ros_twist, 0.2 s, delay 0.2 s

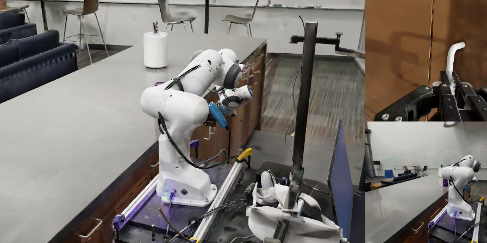R 713 176 -13, -3 79 -61, -1 61 79, 9. Camera -1197 -534 865, 85 35 -39, 39 -92 0

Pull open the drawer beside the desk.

twist: {linear: {x: 0.000, y: -0.099, z: 0.000}, angular: {x: 0.00, y: 0.00, z: 0.00}}
gripper: {position: 0.000}
